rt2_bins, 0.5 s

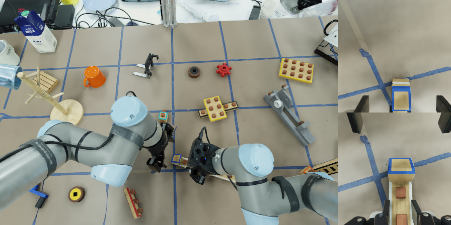R 332 -60 19, 15 48 -87, 95 -32 -1, 31. L 358 17 72, -9 -24 -97, 95 -32 -1, 88. Camera 177 -20 802, 42 4 -91, -2 -100 -5

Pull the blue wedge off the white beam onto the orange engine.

0 128 128 128 128 128 128 255 127 123 115 128 128 128 116
